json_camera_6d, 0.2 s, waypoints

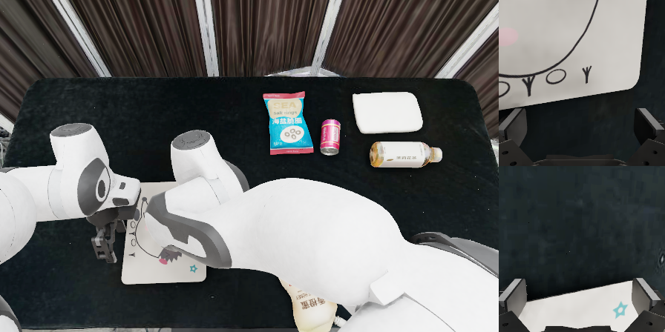R -96 187 828, 2 72 70, 4 70 -72, 85. L -323 190 820, 1 79 62, 5 62 -79, 85. Camera 874, 0 -37 -93
{"right": {"position": [-0.096, 0.187, 0.828], "rotation": [0.999, -0.044, 0.012, 0.039, 0.695, -0.718], "gripper": 0.085}, "left": {"position": [-0.323, 0.190, 0.820], "rotation": [0.999, -0.039, 0.036, 0.053, 0.617, -0.786], "gripper": 0.085}}

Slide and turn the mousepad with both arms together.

{"right": {"position": [-0.082, 0.164, 0.836], "rotation": [0.989, -0.129, 0.075, 0.144, 0.691, -0.709], "gripper": 0.085}, "left": {"position": [-0.297, 0.190, 0.820], "rotation": [0.988, -0.140, 0.064, 0.137, 0.613, -0.778], "gripper": 0.085}}
